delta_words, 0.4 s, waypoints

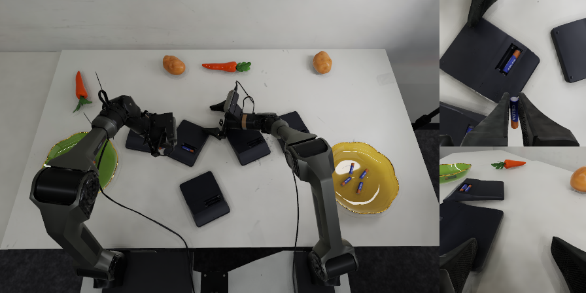R -34 835 481, -91 33 25, 27 2 96, 93. L -165 775 354, 39 92 -2, 14 -8 -99, 9. Camera 857, 0 91 41, 100 0 0

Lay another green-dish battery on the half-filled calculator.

R down 10 near 3 tipnear 1 tipright 2 open 1 L right 79 down 14 away 17 tipaway 8 cw 22 tipright 8 close 9
